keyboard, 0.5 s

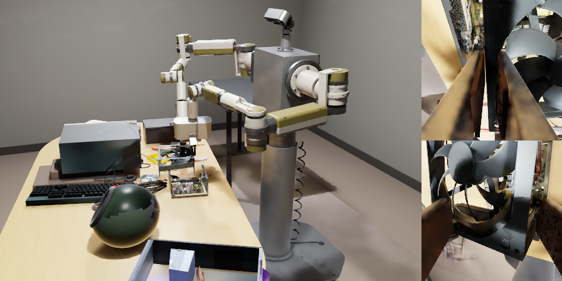R -122 680 1850, 4 88 -48, -7 48 87, 62. L -76 698 1773, -2 95 31, -100 1 -9, 8. Camera 888, 0 34 94, 100 0 0

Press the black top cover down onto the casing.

R> d8 r9 w23 i3 q6 j3 x32 L> a7 f1 s16 i1 e21 j1 x8
